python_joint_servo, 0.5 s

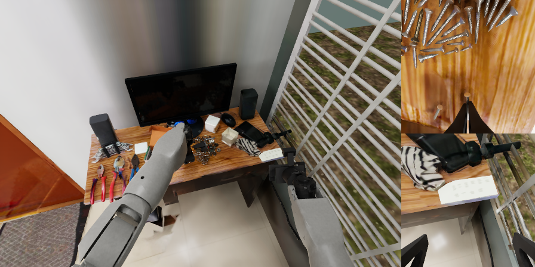R joints 7 -8 0 98 -1 -41 0, 586 -277 91, 77 -5 -63, 3 -99 12, 89. L joints 32 11 -32 -56 -57 37 78, 650 135 16, -1 -1 -100, -95 -31 2, 2. Torso joints -170. Base. Camera 161 61 826, 63 0 -77, 0 -100 0
right.servo_j([0.119, -0.139, 0.004, 1.707, -0.011, -0.708, 0.009])
right.gripper.move(0.089)
left.servo_j([0.553, 0.198, -0.562, -0.975, -1.003, 0.642, 1.365])
left.gripper.move(0.002)
torso.move(-0.170)
base.move(0.000, 0.000, 0.000)

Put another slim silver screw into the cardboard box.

left.servo_j([0.561, 0.297, -0.549, -1.081, -1.007, 0.637, 1.454])
left.gripper.move(0.001)
